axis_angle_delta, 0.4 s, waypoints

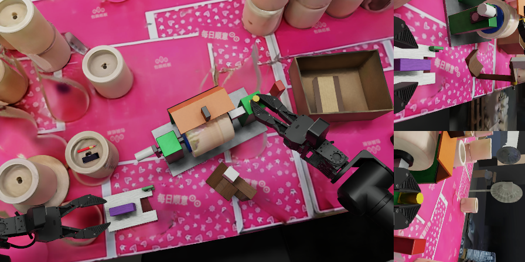R 462 -209 169, 83 49 -26, 51 -86 0, 19. L 275 276 102, -1 -82 -57, -100 1 1, 54. Camera 213 28 1021, 24 -6 -97, -25 -97 0

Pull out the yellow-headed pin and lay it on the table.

right position: 0.1 0.1 0.8; gripper: 0.0
left position: 0.0 0.0 0.0; gripper: 5.5
